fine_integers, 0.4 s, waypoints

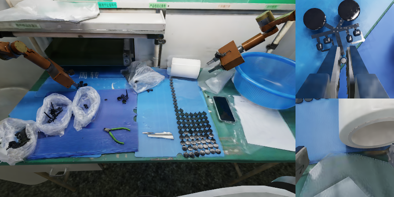R 710 -479 120, 23 62 -75, 94 -34 1, 64. L 753 275 52, 22 -36 -91, -84 -54 1, 4. Base. Head -10 48. Camera 119 -9 582, 66 -13 -74, -17 -98 2
71006,-47944,12016,-21347,-14985,-8192,6373,75348,27537,5150,25261,-13721,5475,350,0,0,0,-1764,8362

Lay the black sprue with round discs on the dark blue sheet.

71012,-47957,12008,-21343,-14991,-8187,6376,75323,28055,10940,25227,-13656,5652,0,0,0,2,-1751,8353
